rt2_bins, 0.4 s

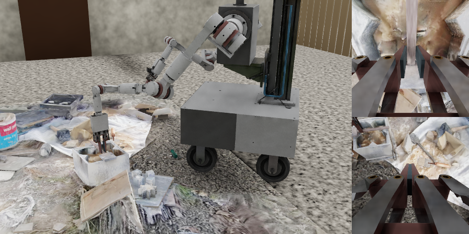R 606 -69 383, 46 35 -82, 63 -77 2, 0. L 671 375 161, -8 6 -100, -64 -77 0, 15. Base. Camera -222 1967 995, 28 -90 -34, -96 -30 0

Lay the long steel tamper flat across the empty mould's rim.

0 128 128 128 128 128 128 255 129 127 123 127 127 127 108 128 128 128
